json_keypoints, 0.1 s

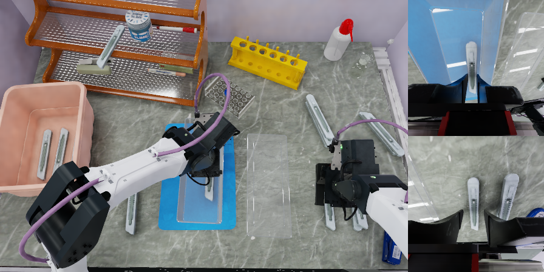R 227 -300 18, 33 -1 -94, -4 -100 0, 53. L 289 9 34, 33 -14 -93, -3 -99 14, 22. Camera 14 -5 845, 42 3 -91, 2 -100 -3
{"right": {"points": [187.2, -298.9, 131.1, 228.3, -263.8, 17.9, 225.5, -337.1, 17.9]}, "left": {"points": [248.9, 25.9, 145.7, 288.0, -11.6, 36.7, 289.5, 30.0, 30.9]}}

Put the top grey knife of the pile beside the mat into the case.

{"right": {"points": [187.2, -298.9, 131.1, 228.4, -263.5, 18.0, 225.5, -337.1, 17.9]}, "left": {"points": [248.7, 22.8, 146.3, 288.5, -5.6, 36.2, 289.1, 14.1, 33.2]}}
